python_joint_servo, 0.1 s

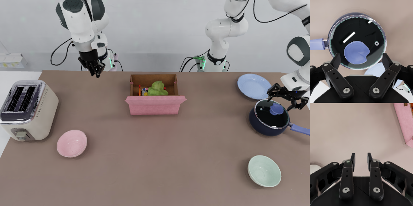R joints 52 -35 -34 -139 -19 108 -123, 385 -313 202, 1 -1 -100, 44 90 -1, 28. L joints 3 2 10 -115 -2 114 50, 527 554 157, -4 -4 -100, -55 -83 5, 88. Camera 1052 -32 900, -58 1 -81, 0 100 2
right.servo_j([0.905, -0.608, -0.590, -2.434, -0.338, 1.892, -2.143])
right.gripper.move(0.028)
left.servo_j([0.049, 0.033, 0.167, -2.002, -0.039, 1.982, 0.872])
left.gripper.move(0.088)

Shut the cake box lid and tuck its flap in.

left.servo_j([0.053, 0.048, 0.178, -1.978, -0.033, 1.975, 0.901])
